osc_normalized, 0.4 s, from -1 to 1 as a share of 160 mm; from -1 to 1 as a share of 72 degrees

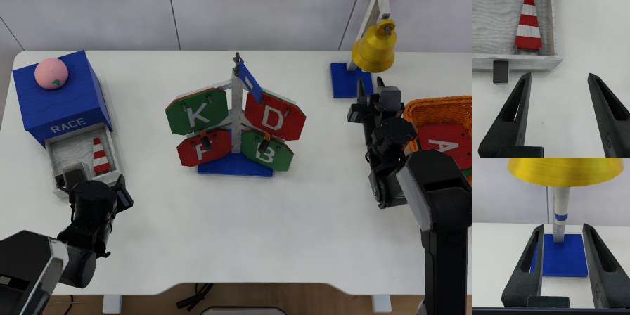R 557 -267 137, 100 2 -7, 2 -100 0, 36. L 351 282 100, 78 6 -63, 26 -93 24, 53. Camera 39 25 1035, 36 0 -93, -1 -100 0

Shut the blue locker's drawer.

[0.000, 0.000, 0.000, 0.000, 0.000, 0.000, 0.25, 0.023, 0.270, -0.258, 0.159, 0.031, 0.020, -0.09]
